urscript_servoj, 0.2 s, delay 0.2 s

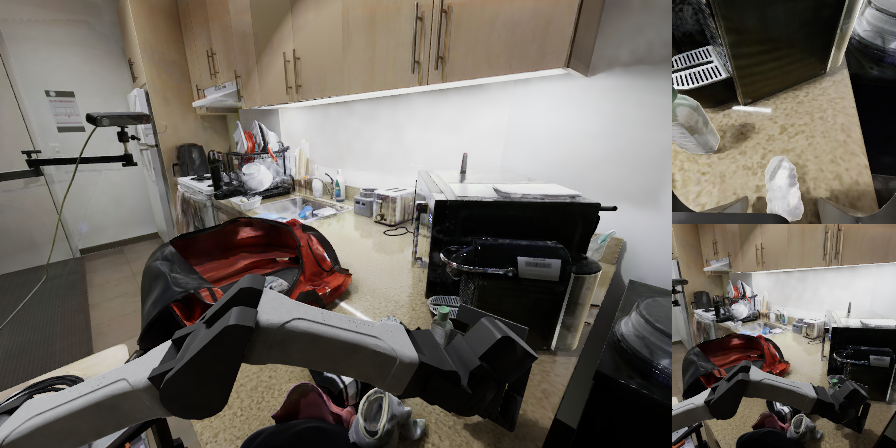R joints -36 159 136 -16 -35 -25, 585 -324 20, 85 9 -52, 10 -100 0, 67. Camera 161 -434 471, 63 70 -33, 74 -67 -3
servoj([-0.6270, 2.7763, 2.3744, -0.2850, -0.6023, -0.4344])
rq_move(23)

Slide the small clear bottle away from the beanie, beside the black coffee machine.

servoj([-0.6419, 2.5833, 2.1692, -0.2782, -0.6139, -0.4463])
rq_move(28)
